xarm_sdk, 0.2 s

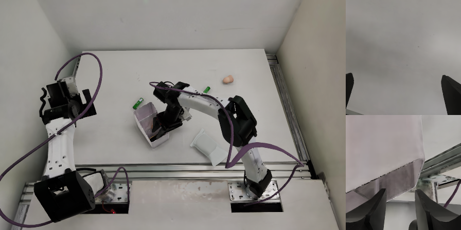R 231 92 89, -21 31 -93, -84 -54 2, 30. L 280 402 188, 65 23 -73, 30 -95 -3, 90. Camera -175 21 939, 50 0 -86, -1 -100 -1
right.set_servo_cartesian([230.9, 91.6, 89.2, 179.0, 21.9, -57.6])
right.set_gripper_position(281)
left.set_servo_cartesian([280.2, 402.0, 187.7, -177.7, -43.3, 16.2])
left.set_gripper_position(845)

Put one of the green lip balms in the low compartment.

right.set_servo_cartesian([231.6, 91.4, 92.6, 179.4, 21.6, -57.4])
right.set_gripper_position(345)
left.set_servo_cartesian([280.2, 401.9, 187.9, -177.7, -43.3, 16.2])
